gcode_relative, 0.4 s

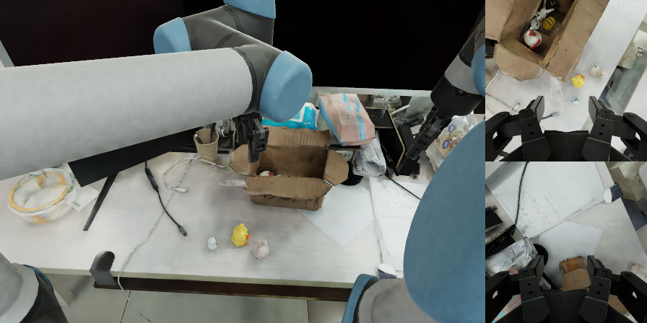R 394 -338 274, 10 13 -99, -77 64 1, 54. L 406 16 271, -2 0 -100, -95 -32 2, 54. Camera -109 49 720, 72 -3 -69, -4 -100 0

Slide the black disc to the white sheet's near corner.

T1 G91 G1 X10.3 Y-5.8 Z-16.2 A2.6 B1.3 C-21.1 S42.5
T2 G91 G1 X16.5 Y-58.7 Z-34.2 A0.0 B-0.7 C-22.4 S50.4
